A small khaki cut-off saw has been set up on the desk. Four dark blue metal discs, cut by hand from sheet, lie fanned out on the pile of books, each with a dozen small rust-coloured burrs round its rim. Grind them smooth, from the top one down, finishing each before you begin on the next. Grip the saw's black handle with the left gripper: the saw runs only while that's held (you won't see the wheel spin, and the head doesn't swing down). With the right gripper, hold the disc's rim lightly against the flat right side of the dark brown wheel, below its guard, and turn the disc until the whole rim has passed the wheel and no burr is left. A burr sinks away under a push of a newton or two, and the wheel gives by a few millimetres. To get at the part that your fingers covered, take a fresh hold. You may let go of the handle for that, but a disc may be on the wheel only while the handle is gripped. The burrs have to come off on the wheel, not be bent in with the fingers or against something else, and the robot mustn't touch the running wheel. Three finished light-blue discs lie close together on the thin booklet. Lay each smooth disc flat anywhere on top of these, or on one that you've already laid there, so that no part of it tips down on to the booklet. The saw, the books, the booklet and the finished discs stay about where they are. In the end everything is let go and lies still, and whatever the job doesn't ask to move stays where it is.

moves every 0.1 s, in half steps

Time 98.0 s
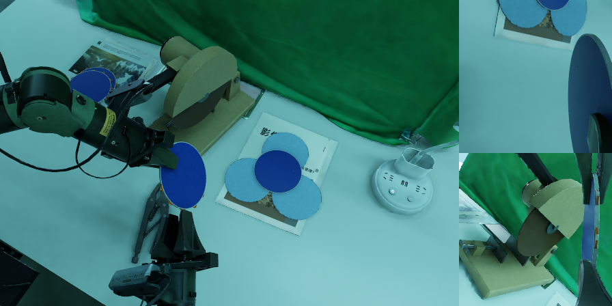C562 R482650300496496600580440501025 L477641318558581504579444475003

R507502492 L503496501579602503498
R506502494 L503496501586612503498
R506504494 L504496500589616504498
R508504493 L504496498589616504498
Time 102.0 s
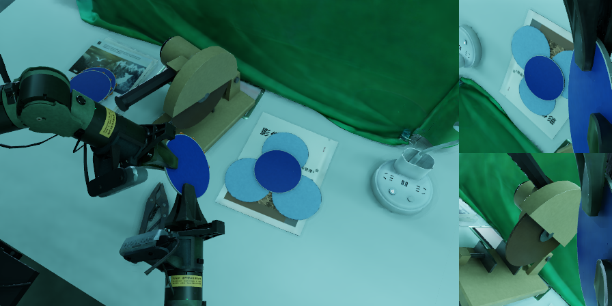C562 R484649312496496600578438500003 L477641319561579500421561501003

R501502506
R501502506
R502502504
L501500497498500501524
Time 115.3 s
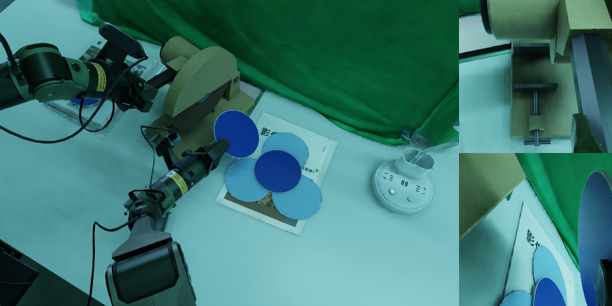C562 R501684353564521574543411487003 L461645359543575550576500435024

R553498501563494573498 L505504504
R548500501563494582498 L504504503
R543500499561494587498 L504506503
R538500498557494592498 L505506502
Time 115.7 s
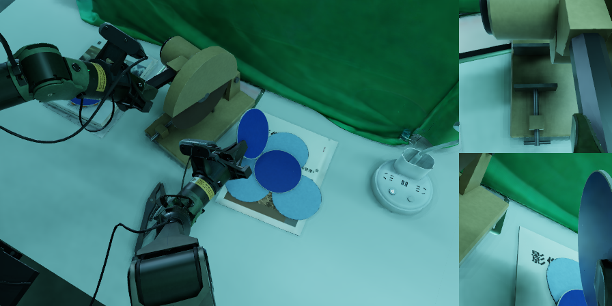C562 R511684352555519581578452459003 L461645359543575550576500435024

R535502497554494596498 L505504502
R532504496551496598498 L505504502
R531506494547496599498 L504506503
R529510491542498602498 L505506504
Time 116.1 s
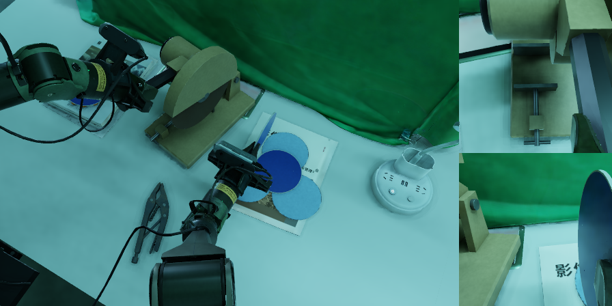C562 R517684351544521587587513452003 L461645359543575550576500435024

R527512487539500604498 L504504503
R527518483532504605498 L505504502
R527522478528508606498 L505504502
R528530471523512606498 L505506502
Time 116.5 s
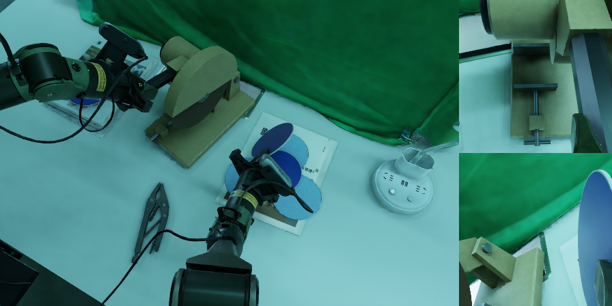C562 R522685349536526590564563456003 L461645359543575550576500435024

R527534467519514606498 L505506502
R525540462513518600498 L505504502
R524540460508518594498 L504504503
R516534466503516569498 L504504503
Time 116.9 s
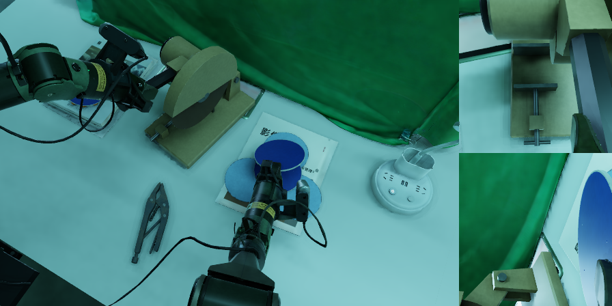C562 R528690342528537589508591460003 L461645359543575550576500435024

R509528475500512550498 L504504503
R501518486498506526498 L504506503
R498510492498502513498 L504506503
R496506497 L505504502
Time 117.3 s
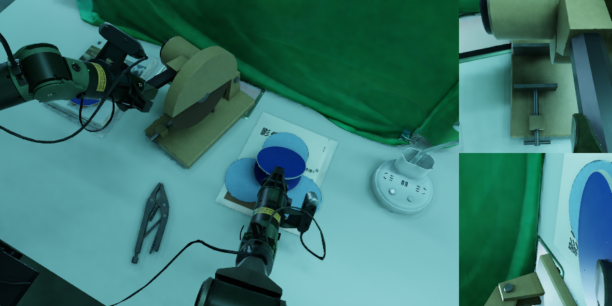C562 R529692340526540588491591461003 L461645359543575550576500435024

R496506497 L505504502
R497506499 L505506502
R497506499 L504506503
R497506499 L504504503
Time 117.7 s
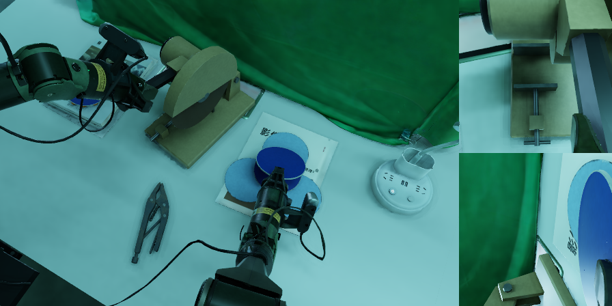C562 R529692340526541587490591460003 L461645359543575550576500435024

R497504499 L505504502
L505504502
L504504503
L504506503
L505506502
L505504502
R500506500 L504506503
R500508500 L504506503
R500516500 L504504503
R500524500 L505504502
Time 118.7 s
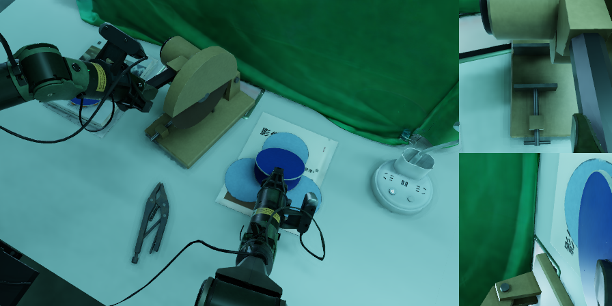C562 R528693340526542587490591459003 L461645359543575550576500435024

R500524500 L504506503500500500540
R500518500 L504506503500500500540
R499510503502500499514 L502504504500500500540
R499506503500500500507 L495496498499498503526
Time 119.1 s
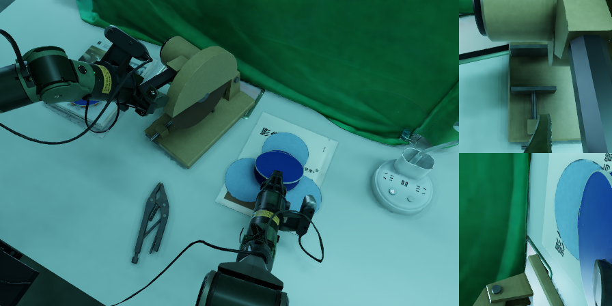C562 R528696339526543587490590458009 L463647360543575550575500434069

R499506503496498500518 L489482492499498503512
R499510503490500503513 L484474488
R501512506486500503527 L476456477
R502512508484500504521 L467436465
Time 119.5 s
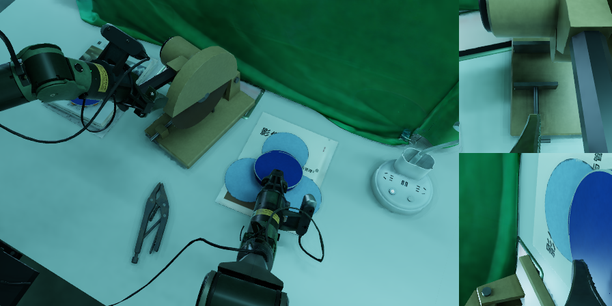C562 R528698339525548584489588453038 L461644359542576549576501435076

R503506510487500505524 L454414477504500495500
R504506511487500505515 L443404497509498491500
R502502504493500504507 L438412532518502490500
R500500496 L435426560523504492500
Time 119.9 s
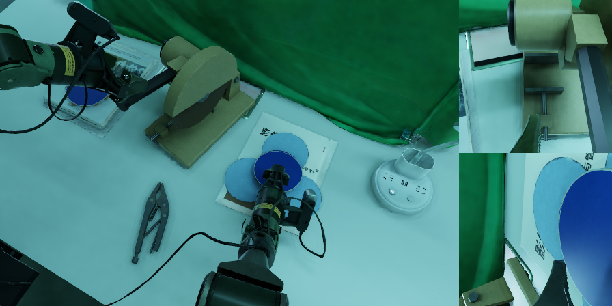C562 R528699340523554581488584448057 L454632358545572553576500435076

R496496480 L440474578531518506500
R493494465 L452518579537532518500
R475480459504500503500 L457570571543544533500
R463466461506496503500 L458600566545550541500
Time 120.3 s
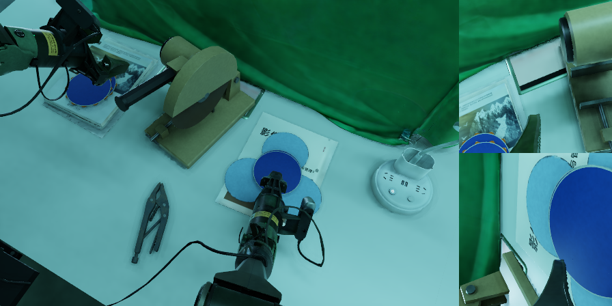C562 R526698334523554581488584447057 L443637375546565560564524426076

R422450474515488506469 L448610560547550545500
R387446484521480509469 L439608556549548544500
R346446488528470514482 L424602548549544544500
R327444487532464517500 L413598541550540546500
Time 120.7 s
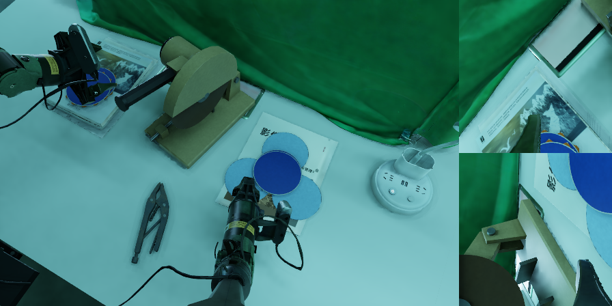C562 R507689331510545589491589456027 L430659384545563564532555423076

R318442476535460522500 L398594530552534549500
R318440467536458524500 L390590524551530552500
R335440456532460526500 L393576513546524550500
R394458469521474518500 L430542506533516535500
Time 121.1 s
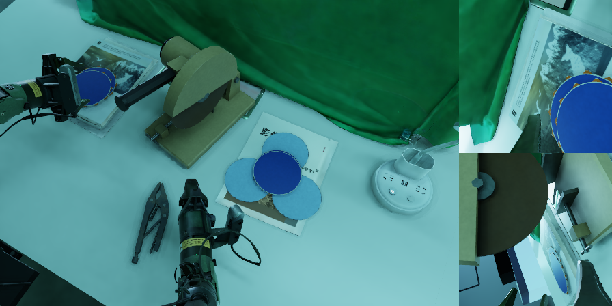C562 R478679326484528595489595470026 L412675387540558571500577436076

R406460465518476520500 L428540503531512536500
R425468468514480517500 L436532500524504528500
R432472467513482516500 L441532496520504528500
R460482481507490510500 L465518499511502517500
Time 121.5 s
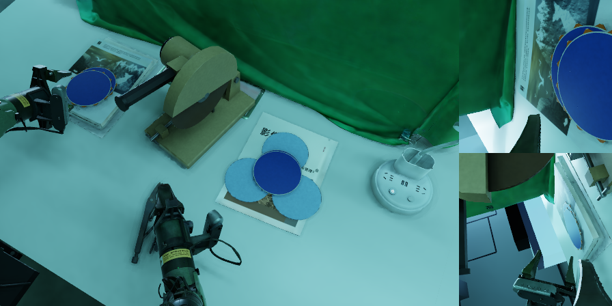C562 R466674321472519594485596476026 L402680387534554577485584448076

R481490490504496507500 L484508500504500507500
R494496497 L496502500
hold
hold
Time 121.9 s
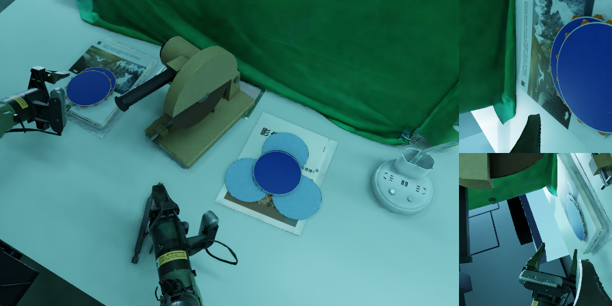C562 R464673320470518594484596477026 L401681387533554577483584449076

hold
hold
hold
hold
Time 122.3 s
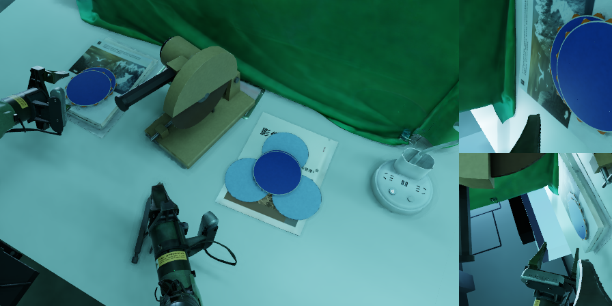C562 R464673320470517594483596477026 L401681387533554578483584449076

hold
L507500517
L512500534
L522500579
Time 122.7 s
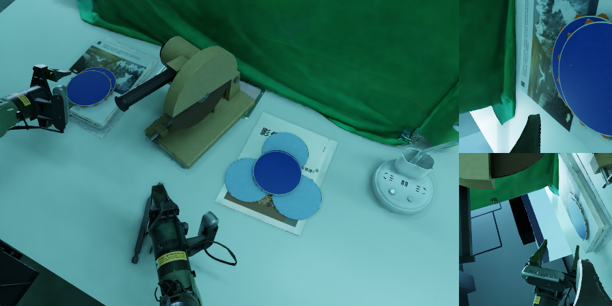C562 R464673320470517594483596477026 L402681390533554577483584448076

L533498614501498502500
L540506644
L542512657501496502500
L534522638
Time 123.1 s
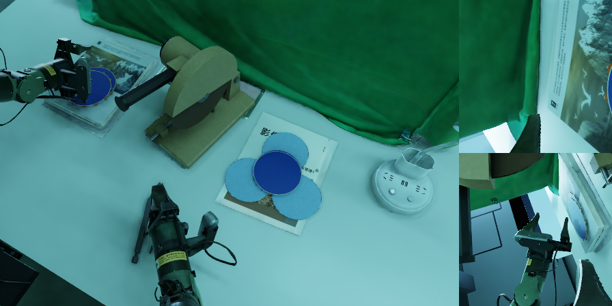C562 R464673320470517594483596477026 L410683413532554578483584449076

L526526615
L514528572
L506526540
L499524514
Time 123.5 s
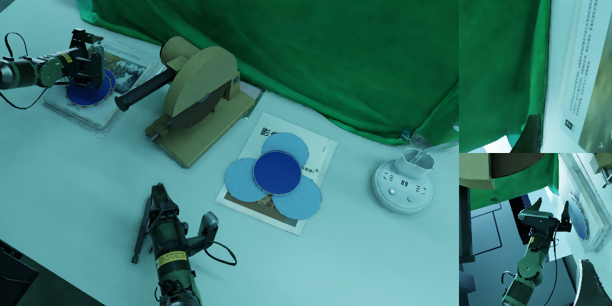C562 R464673320470517594483596477026 L412690425531555577483583447076

L497520506
L497510504
L496514500
L493514492
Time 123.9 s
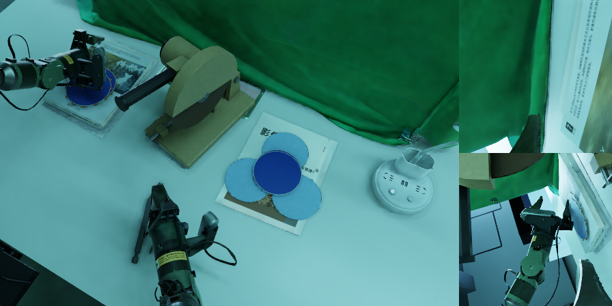C562 R464673320470517594483596477026 L413690425531553579483585449076

L491514484
L488516470
L485516456
L484518454
